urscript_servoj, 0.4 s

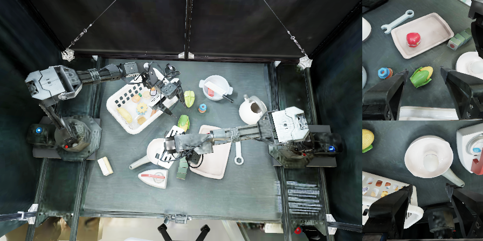R joints 8 28 -19 -9 65 -148, -53 82 128, 10 27 -96, -94 34 0, 52. L joints 34 11 18 119 -61 -74, 96 26 153, -51 -61 -60, -76 65 -1, 52. Camera -233 18 1056, 30 0 -95, 3 -100 1
servoj([0.1356, 0.4973, -0.3282, -0.1551, 1.1296, -2.5825]) # right
rq_move(33) # right
servoj([0.5855, 0.1912, 0.3174, 2.0760, -1.0581, -1.2967]) # left
rq_move(33) # left

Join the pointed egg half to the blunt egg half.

servoj([0.1470, 0.4791, -0.3353, -0.1550, 1.1390, -2.5907]) # right
rq_move(30) # right
rq_move(29) # left
